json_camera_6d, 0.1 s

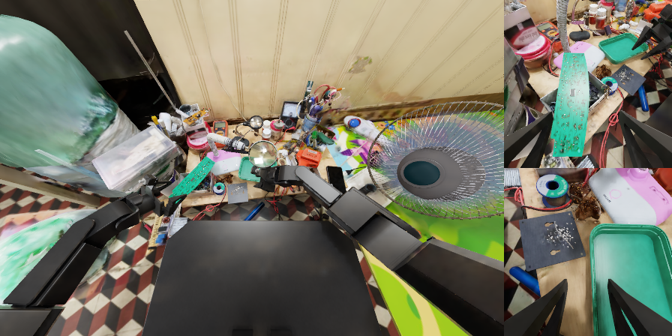R 23 61 658, -63 19 75, 19 -90 39, 49. L -284 82 527, 49 -29 82, 80 52 -29, 85. Base. Camera 646, 0 -50 -87
{"right": {"position": [0.023, 0.061, 0.658], "rotation": [-0.754, -0.389, -0.530, 0.192, -0.901, 0.389], "gripper": 0.049}, "left": {"position": [-0.284, 0.082, 0.527], "rotation": [0.339, -0.806, -0.485, 0.804, 0.516, -0.295], "gripper": 0.085}, "base": [0.000, 0.000, 0.000]}

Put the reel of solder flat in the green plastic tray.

{"right": {"position": [0.011, 0.078, 0.652], "rotation": [-0.743, -0.442, -0.502, 0.278, -0.887, 0.369], "gripper": 0.060}, "left": {"position": [-0.284, 0.082, 0.528], "rotation": [0.339, -0.806, -0.485, 0.804, 0.516, -0.295], "gripper": 0.086}, "base": [0.000, 0.000, 0.000]}
